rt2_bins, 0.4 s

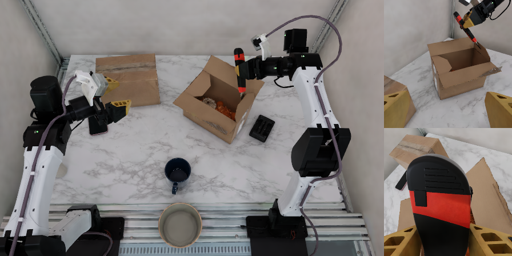R 456 -182 287, 41 76 -50, 67 -62 -40, 39. L 293 177 361, 54 -82 -17, -84 -55 0, 66. Camera -157 6 973, 49 -3 -87, -1 -100 3

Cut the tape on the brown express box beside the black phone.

0 117 114 124 129 129 128 255 128 128 128 128 128 128 74
